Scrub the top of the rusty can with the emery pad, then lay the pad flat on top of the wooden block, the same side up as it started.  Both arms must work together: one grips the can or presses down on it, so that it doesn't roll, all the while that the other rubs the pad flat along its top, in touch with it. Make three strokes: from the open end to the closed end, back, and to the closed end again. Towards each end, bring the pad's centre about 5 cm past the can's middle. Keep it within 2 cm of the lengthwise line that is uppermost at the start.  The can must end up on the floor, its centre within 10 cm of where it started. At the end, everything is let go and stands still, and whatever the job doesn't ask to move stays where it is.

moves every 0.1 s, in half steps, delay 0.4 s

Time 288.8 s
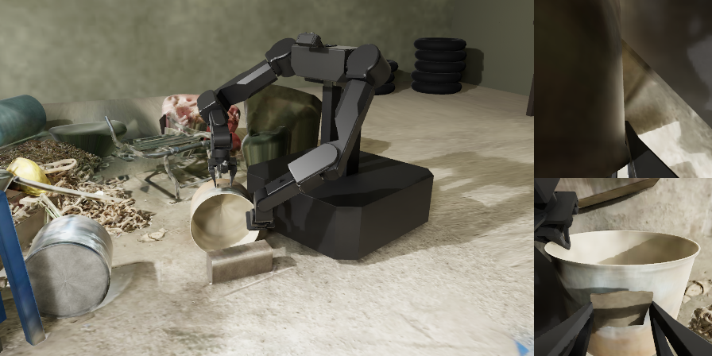C520 R457658663501600498401500485052e437591738 L488698665489563577599500514006e546616621

R495514506
R502516504
R503516505e500500494
R502514504e500498494
R502512507
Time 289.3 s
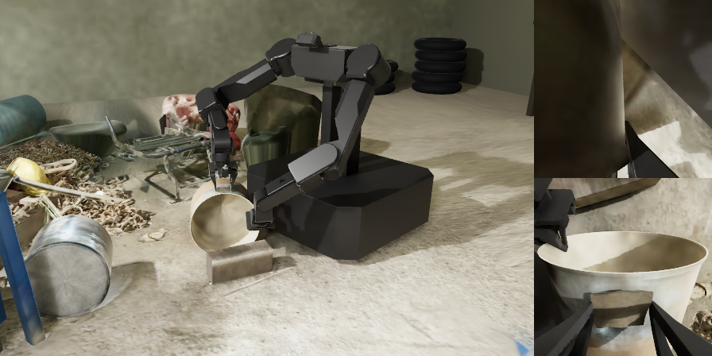C520 R457662664500600498401500485052e436589736 L488698665489563577599500514006e546616621

R499508513
R501510523
R502510528
R500510530e494488513
R502512534e492486515
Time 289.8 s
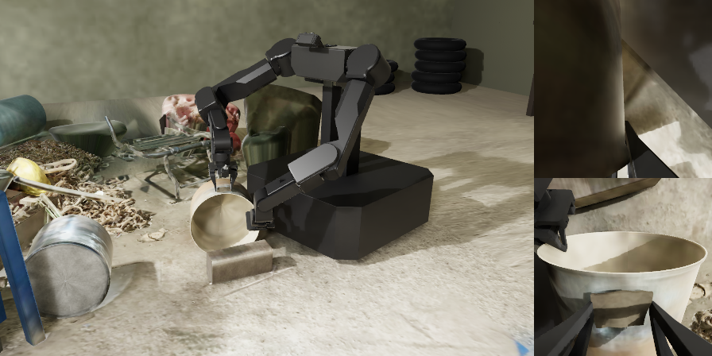C520 R457662664500600498401500484052e436587736 L488698665489563577599500514006e545616621

R504516541506498500490
R500514543
R499514540
R501514538
R502512540e494490519
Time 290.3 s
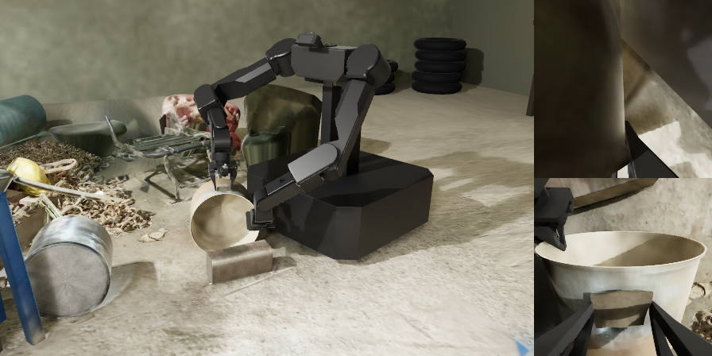C520 R457662665500600496401499485052e435585737 L488698665489563577599500514006e545616621

R502512542e494490522
R502514542507500498490
R501516538
R502520540
R501522544
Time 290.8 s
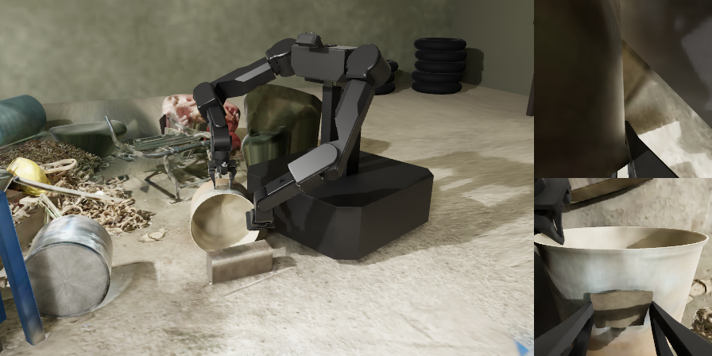C520 R456662669500600496401499485052e434584740 L488698665489563577599500514006e546616621

R505522542
R504524547506500500490
R504526549506500500490
R505524555507500498490
R506524551508500497490e498498523
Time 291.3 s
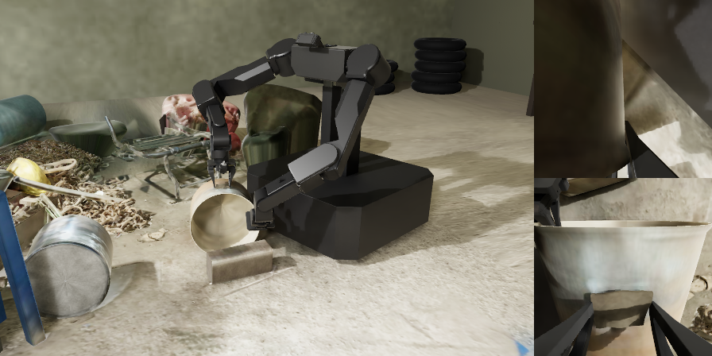C520 R455662672500600496401499486052e433582743 L488698665489563577599500514006e546616621

R506524551508500497490e498498523
R503522554510500498490
R502522558508502500490
R503524554508502500490
R506526551507500498490
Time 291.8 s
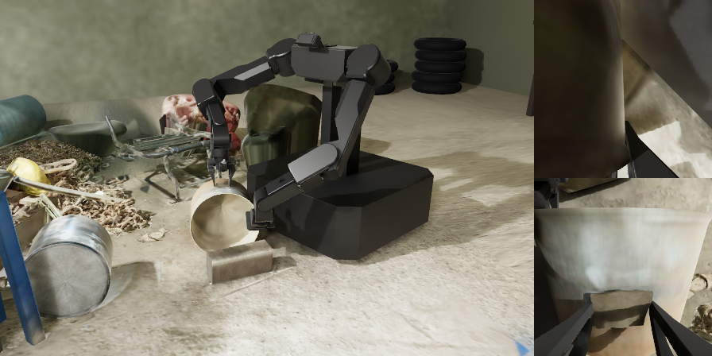C520 R455662675499600494401499484052e433581746 L488698665489563577599500514006e546616621

R506528551507500498490
R505528558510502498490
R504526555510502498490
R504526555510500498490
R505526558510500498490
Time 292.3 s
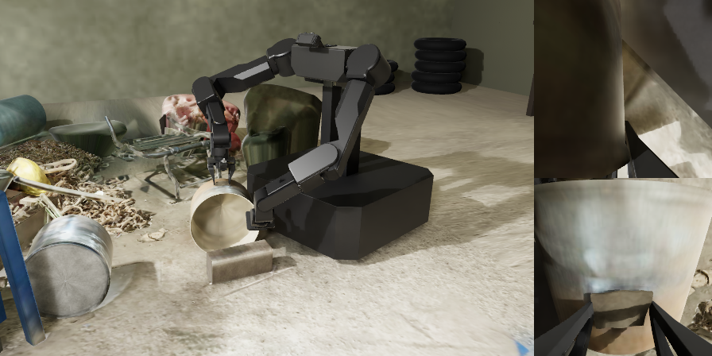C520 R454662679499600494401498485052e432580749 L488698665489563577599500514006e546616621

R505526561510502498490
R504524555507502498490
R504522555508502497490
R505522558510502498490
R505524558510502498490
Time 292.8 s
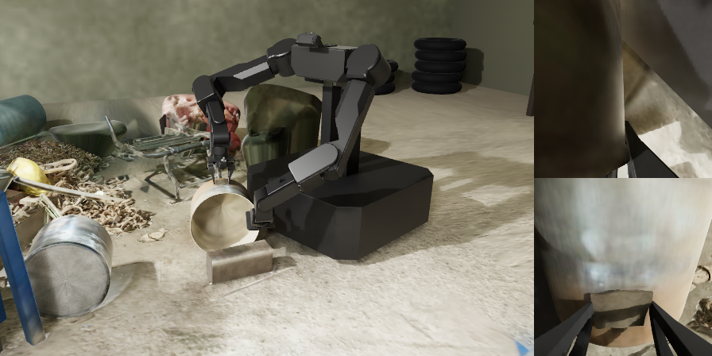C520 R454662683499600495401499484052e432579752 L488698665489562577599500514006e546616621

R507524549507500498490
R506522551507500498490
R506520556508500497490
R503522559508502497490 L501504499
R506524551507502498490 L501504499
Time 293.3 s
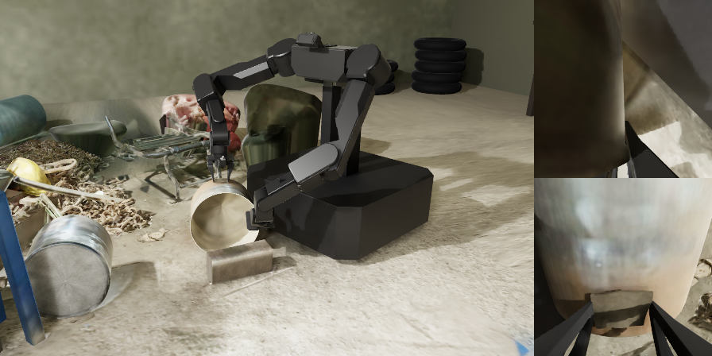C520 R453662687499600495401499485052e432577756 L488698665489562577599500514005e546616621

R510526533507500498490 L501504499
R513528522508500500490 L501504499
R512526514510502498490 L501504499
R513524509508500497490 L501504499
R514520502505500497490 L501504499
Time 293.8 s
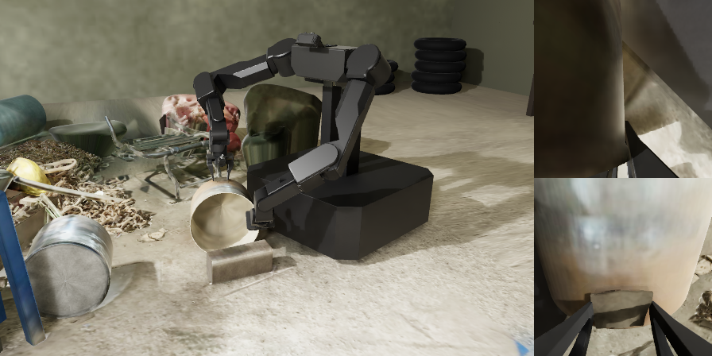C520 R452662691500600495401499485052e432576759 L488698665489562577599500514005e546616621

R513516498 L501504499
R514512491
R515508486
R516504482
R516502476
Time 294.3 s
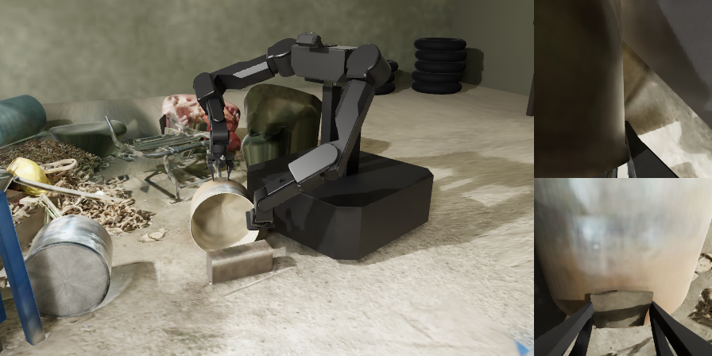C520 R452662691499600497401498485052e432577758 L488698665489562577599500514006e546616621

R517500472
R513500474
R511506475
R511506475
R511506472
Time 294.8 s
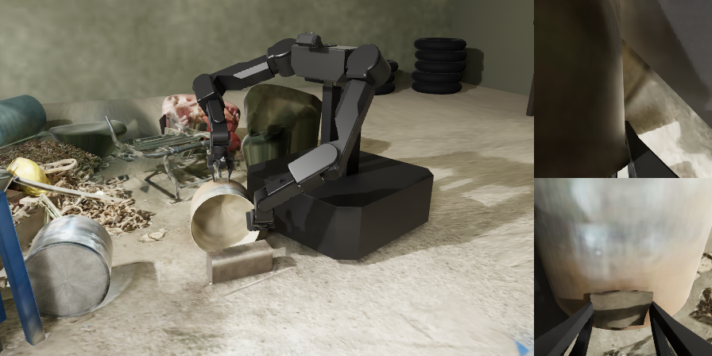C520 R453662689499600500401499486052e432578755 L489698665489563577599499514006e546616621

R510502471
R511502470
R510500471
R511500470
R508496473
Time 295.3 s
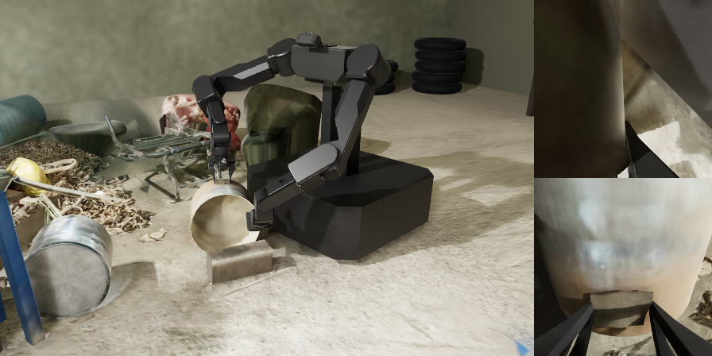C520 R454662685500600501401500485052e432579751 L489699664489563577599499514006e545616621

R507500474
R503502473
R501504472
R503502473
R504498474
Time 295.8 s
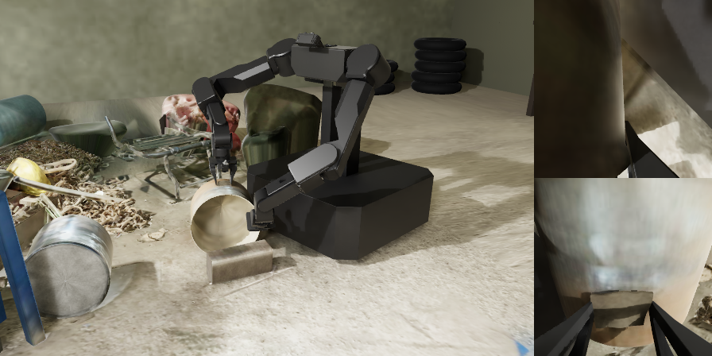C520 R456662680500600501401500485052e432580746 L489699664489563577599499514006e545616621

R505500473
R505502470e501498472
R504506474e501498472
R500506479
R500512484
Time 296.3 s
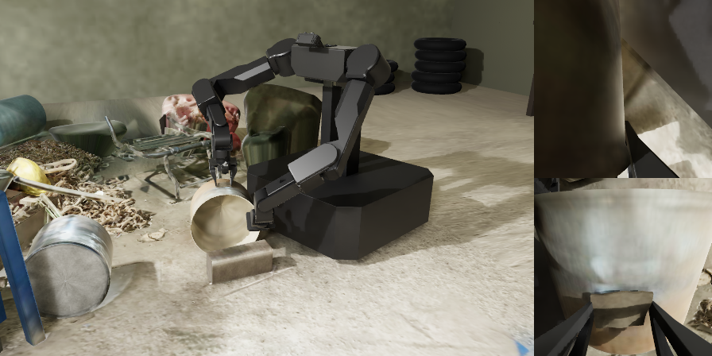C520 R456662675500600501401500485052e433581742 L489699664489563577599499514006e545616621

R502512483
R503512479
R506508476
R506504476
R507508474
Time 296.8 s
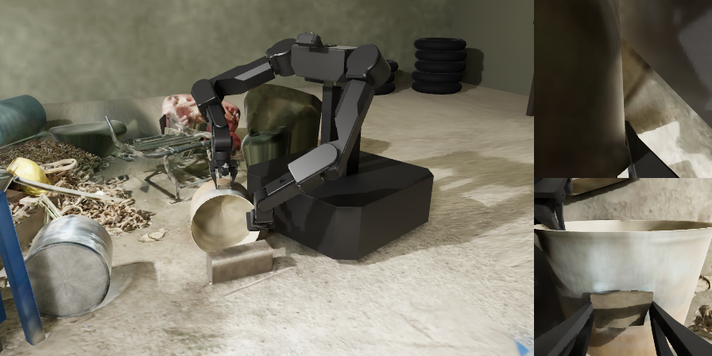C520 R457662670500600500401500485052e433580737 L489699664490563577599499514006e545616621

R508512475
R508512475
R507504477
R507500474e504496471
R508496475e503492473
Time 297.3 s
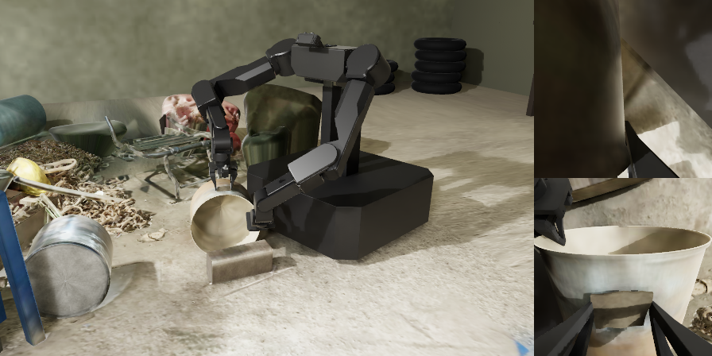C520 R457662666500600500401500485052e434581733 L489699664490563577599499514006e545616621

R507498493
R502504513
R497510524
R496512529
R498514533
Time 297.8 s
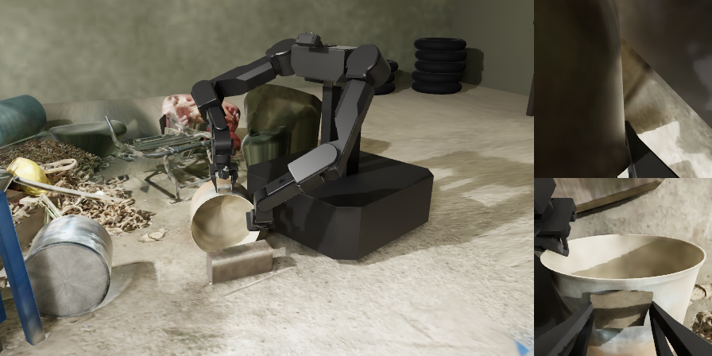C520 R458662660500600499401500485052e435580728 L489699664490563577599499514006e545616621

R501512533
R504516535
R505518534
R507520538
R505522542
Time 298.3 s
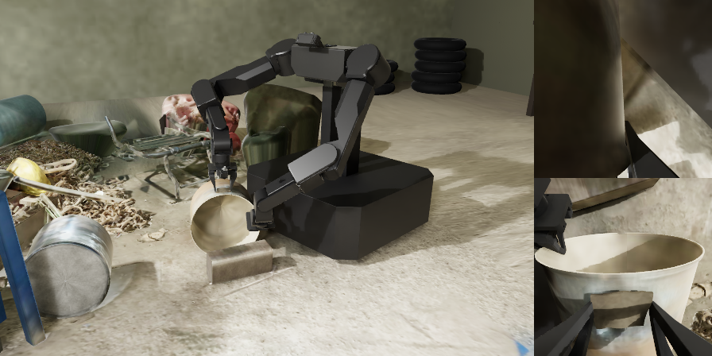C520 R457662662500600498401499486052e434579730 L489699664490563577599499514006e545616621

R504522549
R506524548507500498490
R506524551507500498490 L501504499
R504526552507500498490 L501504496
R504528555507500498490 L503504494
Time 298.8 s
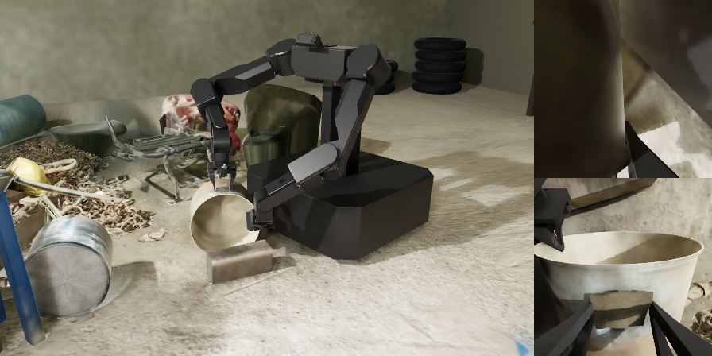C520 R456662665499600496401499486052e433579733 L489698665489563577599500514006e545616621

R504526552507500498490 L503504494
R507530555507500498490 L504504496
R506532556508502497490 L503504497
R505532561508502497490 L504504496
R506530559508502497490 L501504496
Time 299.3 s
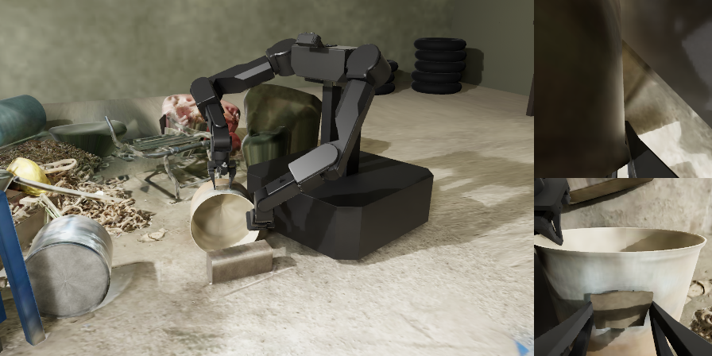C520 R455662668499600495401498485052e432578736 L488698665489563577599500514006e546616621

R505530563511502497490 L501504496
R506528562510500498490 L503502497
R506530562508500497490 L503504497
R506530559508500497490 L503502497
R506532559510502498490
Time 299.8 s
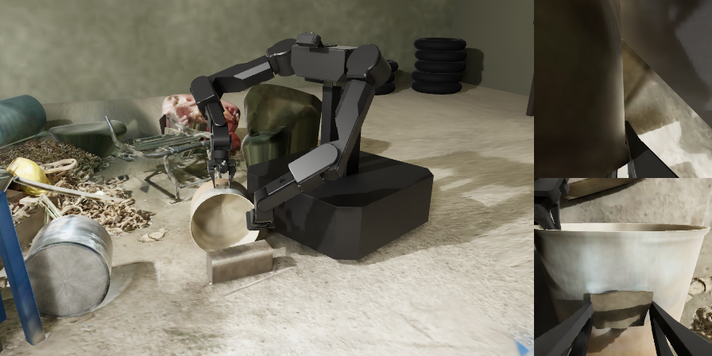C520 R455662672499600494401498485052e432578740 L488698665489563577599500514006e546616621

R506532562510502498490
R506532565511502497490
R506532565511502497490
R505532563510502498490
R504534573510502498490e504514547
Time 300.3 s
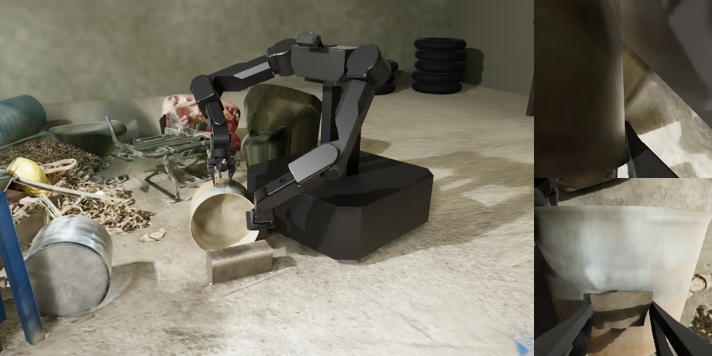C520 R454662676499600494401498484052e431577744 L488698665489562577599500514006e546616621

R503530578511502497490
R505528563511502497490
R505530572511502497490e505510542 L501504499
R501526574511502497490
R505530563510502498490
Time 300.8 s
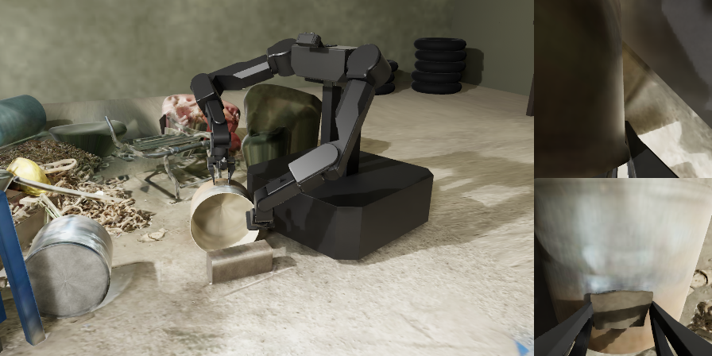C520 R454662681499600494401498484053e431576748 L488698665489562577599500514005e546616621

R506530556508502497490 L501504499
R507530558508502497490 L501504499
R505528563511504497490 L501504499
R506528562511502497490 L501504499
R506528559510502498490 L501506499
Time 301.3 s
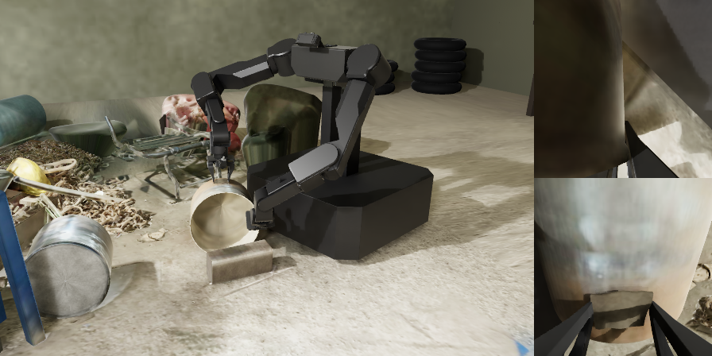C520 R453662685499600494401498483052e431575752 L488698665489562577599500514005e546616621

R507524558510502498490 L501506499
R508524553510502498490 L501506499
R509524546510502498490 L503506497
R509526538508502497490 L503506497
R510526536508500497490 L503506497
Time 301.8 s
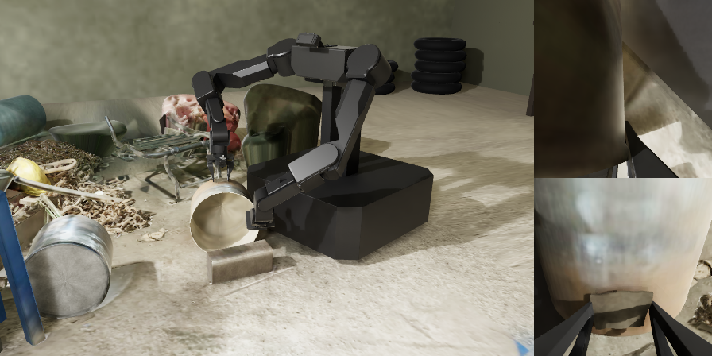C520 R452662689499600494401498484052e431575756 L488698665489562578599500514005e546616621

R500500500500500500490 L504506498
L501504499
L501504499
R502504504 L503504500
R502504504 L501504499
R500502503 L501504499
R502504504 L503504500
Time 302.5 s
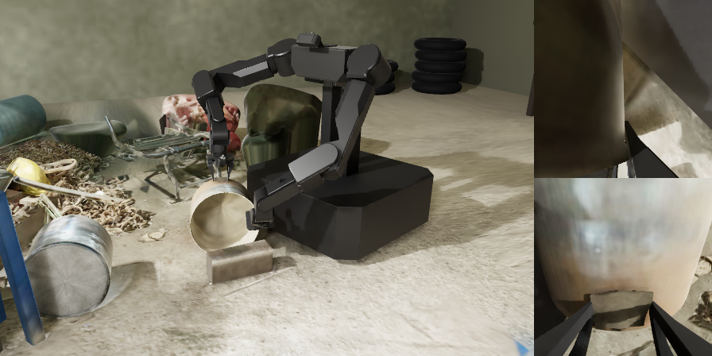C520 R452662691499600495401498484052e431574757 L488698665489562578599500514005e546616621

R502504504 L501504499
R503504503 L503504500
R503504503 L503504500
R503504503 L503504500
R503504503 L501504499
R503504503 L501504499
R503504503 L501504499
R503504503 L503504500
R500488503 L503504500
R500472503 L501504499
R509460481500498500490 L503504500499500501540
R519454452497494500490 L501504499499500501540
R525454421493490502490 L504488490503500500531
R536458409493488499490 L506476473501500501511
R536464417496490499490 L502470462
R526470419496492502490 L500454452500496506500
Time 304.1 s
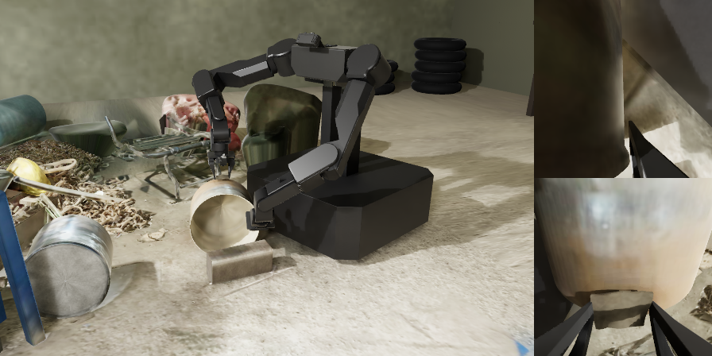C520 R453660693499600499401499484052e431574757 L488698665489563577599500514023e546616620

R528476415496490502490 L493440448502494507500
R523482416496492502490 L494436441502494510500
R521484417496494502490 L501440439499490510500
R519484418497494503490 L508442443500486508500
R519484418497494503490 L512444447502486510500
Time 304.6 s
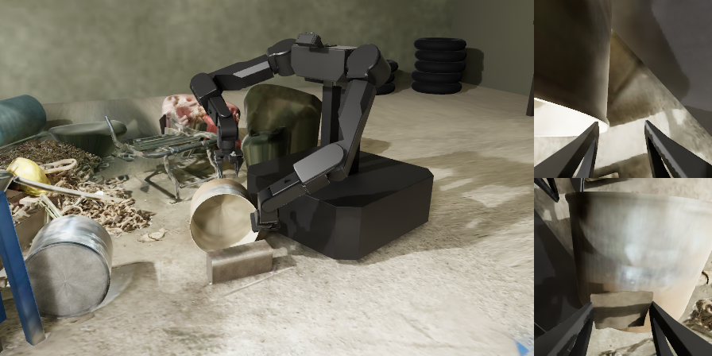C520 R463654676501600499403500475052e432576741 L494694657490563577599496516044e552614614

R521492417497492503490 L520452451502484510500
R519502418497492503490e520486414 L527456455503482508500
R518508422499494501490e523486416 L529458456502482507500
R512524436500492506490 L527454452502482507500
R511542443502492504490 L524450452502482507500
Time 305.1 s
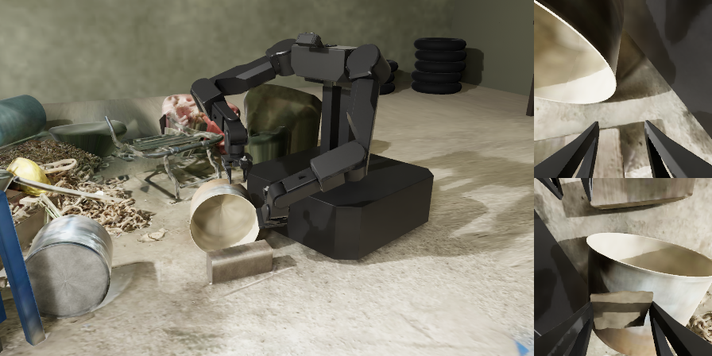C520 R471654661501600499405500469052e435578726 L497685642480564574596499527044e565610605

R509550451503492503490 L525454450500482508500
R510560458503494503490 L527456449500482508500
R509568465503494503490 L530456449500482506500
R508570470503494503490 L527456449499482507500
R507568468502496504490 L525454448499482507500
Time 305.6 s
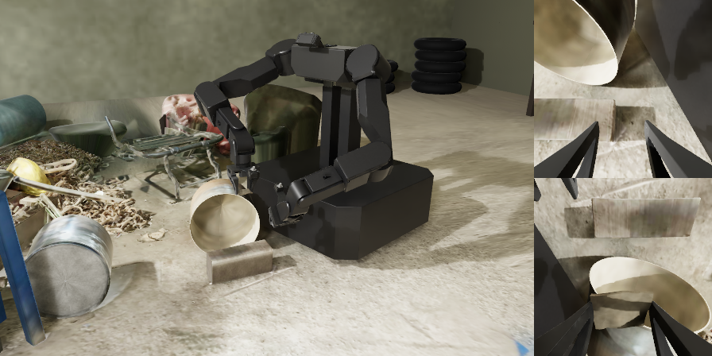C520 R477659645501600498408500462052e441579709 L505677630466562571590499544044e583608601

R505568467502494504490 L530454449500482506500e559468485
R505566467503494503490 L528456447499482507500e554464487
R503566470503496503490 L527466455496486504500
R497562476 L518474473497490503500
R495554482502500504490 L506474484499494504500
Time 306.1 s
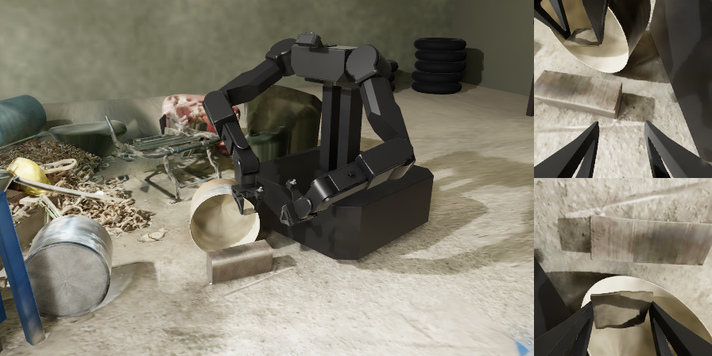C520 R482676637501600499411501454052e451587698 L514667616451559564580500560044e598604599

R495542485 L502474486500496506500
R494526486 L501478487497496506500
R494520486500498503490e522516490 L498484496
R495520488 L497486503
R502518489 L495488503
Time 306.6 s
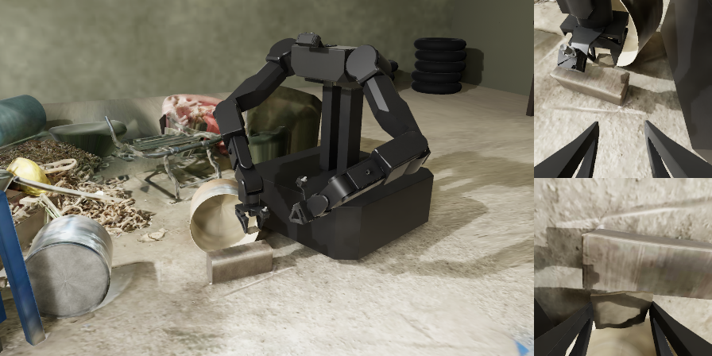C520 R484689632502600500412502452052e461594691 L520664608446561558574500568044e606600597

R502510486 L493486502
R499508483 L493486502
R499510486500498503490 L493486502
R501512487 L494490500e498492493
R502508489 L499496499e498492493
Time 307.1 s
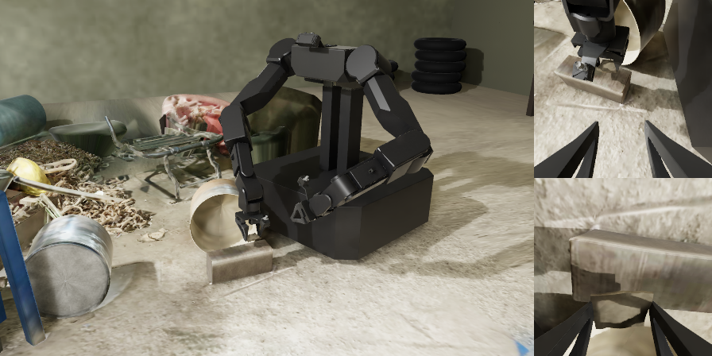C520 R484696632501600501413501450052e466597688 L520663607445561557573501569044e608599597

R498504493
R497502495 L493494499
R495500493 L493494499
R498498493 L494498497
R501498493
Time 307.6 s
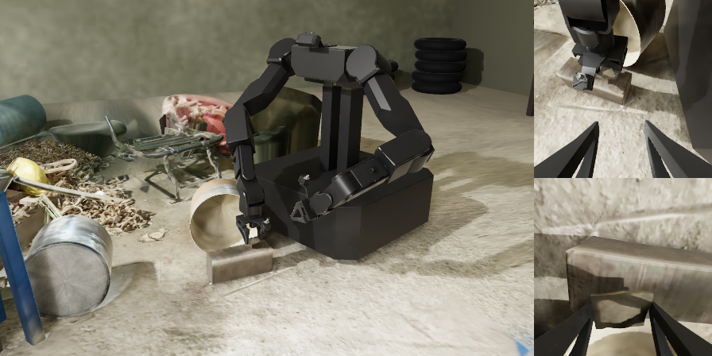C520 R484698630501600501413501450052e469598686 L521662607444560557572502569044e609598597

R501498493
R500498494 L501504501
R497498495
R496498496
R496498496
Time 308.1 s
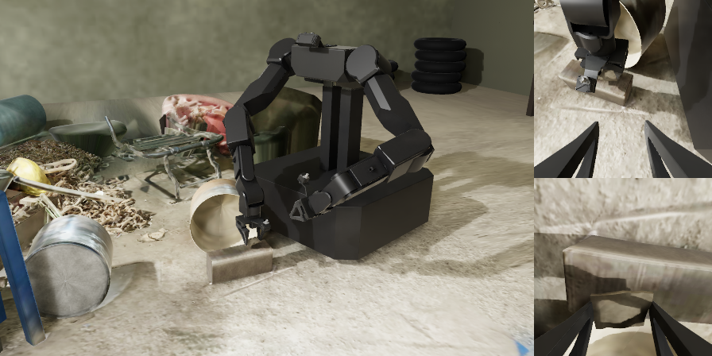C520 R484698630500600501413501450052e470598686 L520661607444560557573503569044e608598597

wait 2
R497506497
R496510496
R494514497
R493516499
R496518502
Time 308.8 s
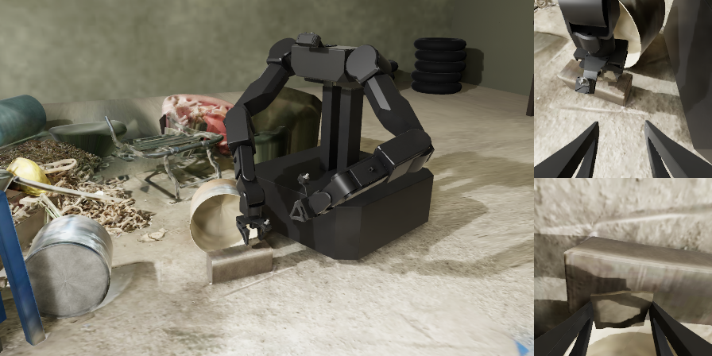C520 R484698629500600501414501450052e471598685 L520661607444560557573503568044e608598597

R502520507
R505518507
R505516507
R503512505500502500520e500512508
R505510507500500500520e496512510
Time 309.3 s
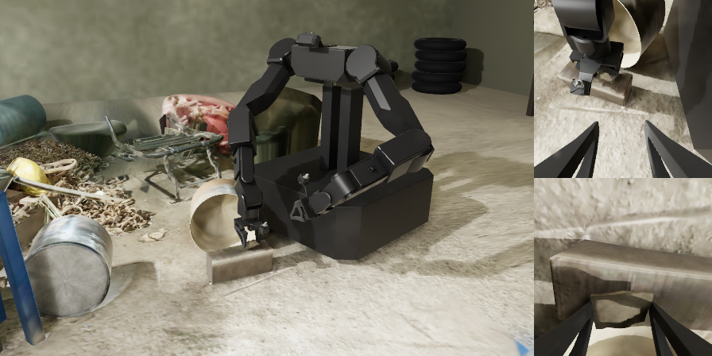C520 R483700628499600500414499450052e473599683 L520661607444560557573503568044e608598597

R512508508500502494519
R505506507
R503504505
R502504507
R502506507
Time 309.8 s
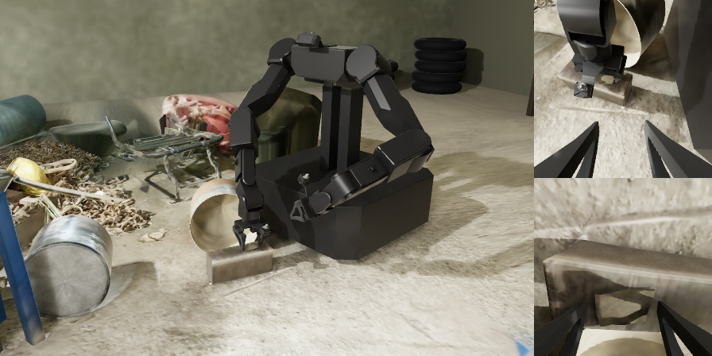C520 R483702628498600500414498449070e475600683 L520661607444560557573503568044e608598597

R502480507
R502454504
R504414496
R498380482
R500408476491496498500
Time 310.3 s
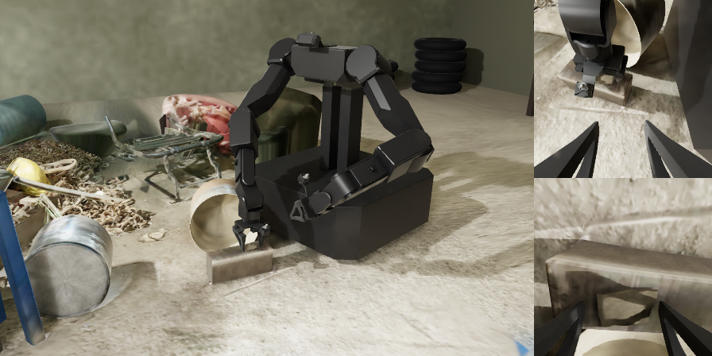C520 R483701629498600501413499450070e472599685 L520661607444560557573503568044e608598597

R506458481494496497500
R510494495
R508500500
R506500500
R507500498
